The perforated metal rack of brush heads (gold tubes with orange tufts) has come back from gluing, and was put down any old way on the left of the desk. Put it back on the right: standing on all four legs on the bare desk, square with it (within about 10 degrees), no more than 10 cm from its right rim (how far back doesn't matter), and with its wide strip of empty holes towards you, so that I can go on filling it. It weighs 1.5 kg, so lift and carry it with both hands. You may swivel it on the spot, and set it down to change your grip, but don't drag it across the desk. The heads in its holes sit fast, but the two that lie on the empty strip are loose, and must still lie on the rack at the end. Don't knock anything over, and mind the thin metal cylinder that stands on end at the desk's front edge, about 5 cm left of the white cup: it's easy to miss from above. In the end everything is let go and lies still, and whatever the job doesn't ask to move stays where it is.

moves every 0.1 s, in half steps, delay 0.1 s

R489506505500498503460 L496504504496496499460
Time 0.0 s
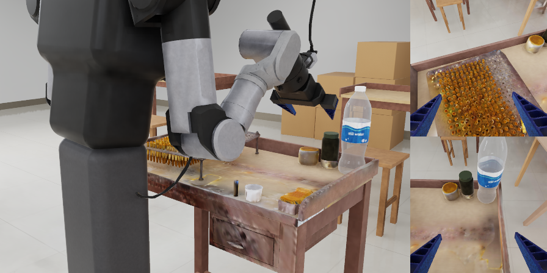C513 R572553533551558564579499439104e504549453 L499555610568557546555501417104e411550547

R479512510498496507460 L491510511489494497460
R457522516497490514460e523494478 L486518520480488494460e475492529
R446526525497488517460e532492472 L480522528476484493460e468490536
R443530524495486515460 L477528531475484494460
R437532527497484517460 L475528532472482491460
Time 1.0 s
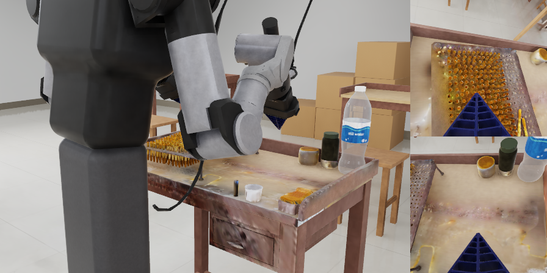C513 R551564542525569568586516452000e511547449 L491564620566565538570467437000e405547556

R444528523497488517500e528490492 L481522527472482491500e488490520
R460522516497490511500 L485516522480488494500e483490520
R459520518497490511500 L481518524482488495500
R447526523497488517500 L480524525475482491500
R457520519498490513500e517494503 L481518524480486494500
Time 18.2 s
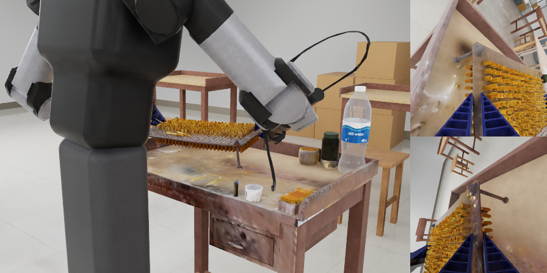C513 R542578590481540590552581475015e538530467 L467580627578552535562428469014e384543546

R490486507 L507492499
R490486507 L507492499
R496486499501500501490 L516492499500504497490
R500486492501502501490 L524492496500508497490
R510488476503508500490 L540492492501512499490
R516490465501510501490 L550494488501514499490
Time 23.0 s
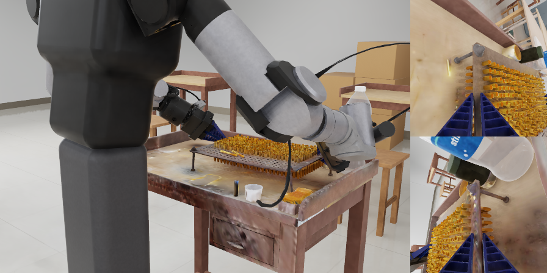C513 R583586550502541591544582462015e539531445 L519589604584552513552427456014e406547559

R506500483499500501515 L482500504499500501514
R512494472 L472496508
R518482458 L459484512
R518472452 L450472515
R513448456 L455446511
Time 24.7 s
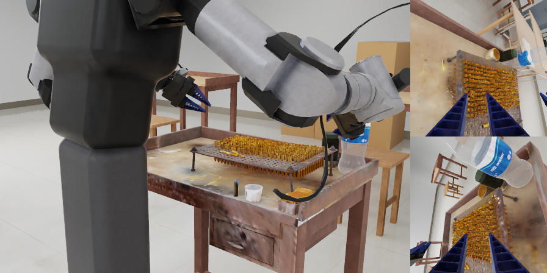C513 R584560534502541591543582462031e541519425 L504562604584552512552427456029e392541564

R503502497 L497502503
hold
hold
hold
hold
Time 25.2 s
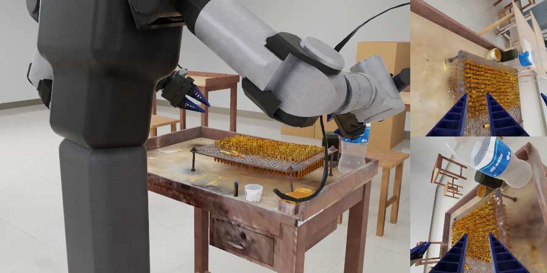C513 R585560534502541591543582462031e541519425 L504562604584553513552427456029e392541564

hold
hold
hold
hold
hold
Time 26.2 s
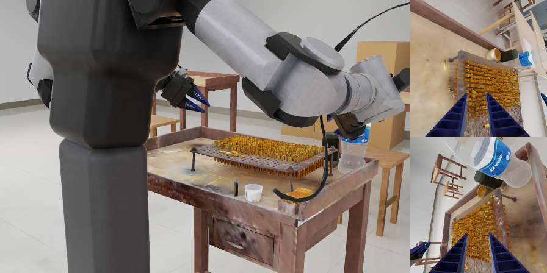C513 R585560534502541591543582462031e541519425 L504562604584552513552427456029e392541564

done
